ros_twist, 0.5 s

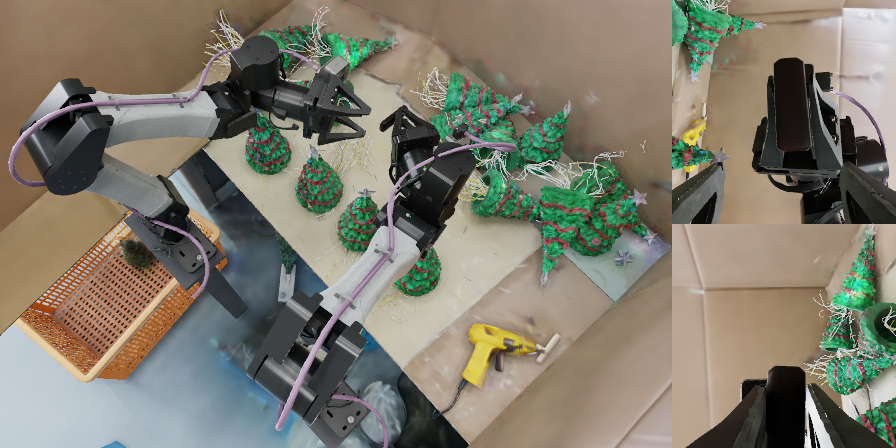R 386 -28 287, 55 81 -19, -8 -18 -98, 21. L 333 20 284, 48 -88 -6, 6 -4 100, 59. Camera -13 -274 989, 25 26 -93, 71 -70 0

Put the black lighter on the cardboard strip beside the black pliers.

right_twist: {linear: {x: -0.001, y: 0.000, z: 0.000}, angular: {x: 0.00, y: -0.01, z: 0.00}}
right_gripper: {position: 0.000}
left_twist: {linear: {x: 0.007, y: -0.017, z: -0.001}, angular: {x: 0.00, y: 0.00, z: 0.01}}
left_gripper: {position: 0.060}
